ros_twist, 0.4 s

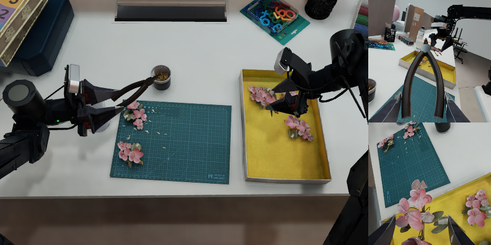R 394 -229 152, 6 70 -71, 88 -37 -29, 59. L 365 130 189, 22 -97 0, -92 -21 32, 49. Camera -3 -5 851, 43 -2 -90, -1 -100 2

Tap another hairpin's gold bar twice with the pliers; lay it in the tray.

right_twist: {linear: {x: 0.001, y: -0.009, z: -0.130}, angular: {x: -0.57, y: 0.09, z: -0.26}}
right_gripper: {position: 0.046}
left_twist: {linear: {x: 0.036, y: 0.101, z: 0.000}, angular: {x: 0.00, y: -0.02, z: 0.26}}
left_gripper: {position: 0.030}
